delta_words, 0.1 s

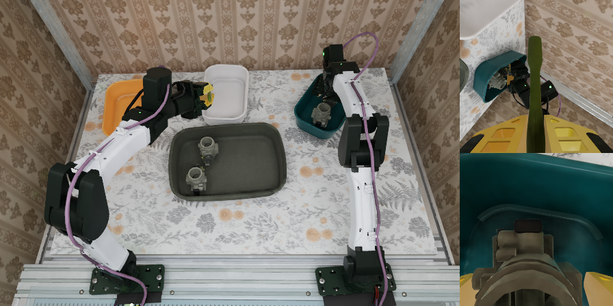R 315 911 752, 22 89 40, 90 -3 -43, 75. L -89 708 608, 67 38 63, -8 -82 57, 12. Camera 956, -4 86 50, 100 5 0

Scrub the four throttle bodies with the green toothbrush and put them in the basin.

R left 2 down 1 away 1 tipleft 1 open 1 L right 0 close 12
